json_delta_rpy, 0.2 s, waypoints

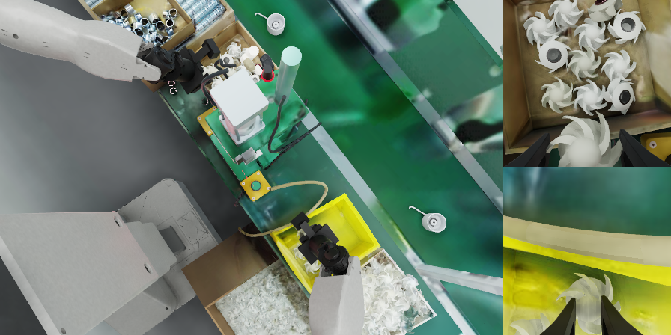R 479 -232 39, -4 39 -92, 100 8 -1, 18. L 499 298 133, 46 -4 -89, -8 -100 0, 51. Camera 397 -85 1117, 6 9 -99, 82 -58 -1

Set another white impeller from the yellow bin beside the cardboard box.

{"right": {"position": {"x": 15.7, "y": -3.2, "z": 2.0}, "rotation": {"roll": -0.5, "pitch": -0.8, "yaw": 0.0}, "grip": 0.32}, "left": {"rotation": {"roll": -0.2, "pitch": 0.3, "yaw": -0.2}, "grip": 0.11}}
